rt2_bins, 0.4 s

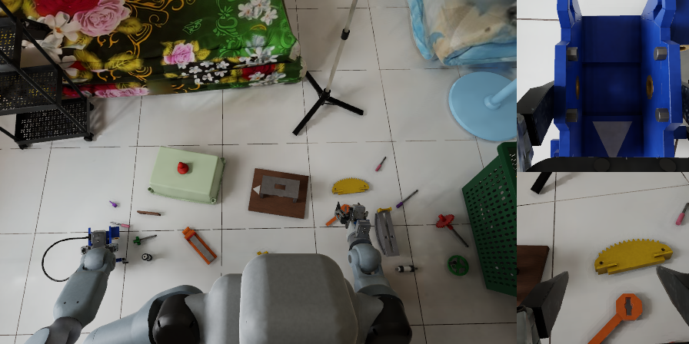R 380 -310 181, 77 -5 -64, -6 -100 0, 78. L 222 680 116, 28 40 -87, 15 -91 -38, 84. Camera 59 51 1515, 32 0 -95, 0 -100 0

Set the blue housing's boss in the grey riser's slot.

0 88 164 89 130 146 33 60 171 62 151 96 117 98 80
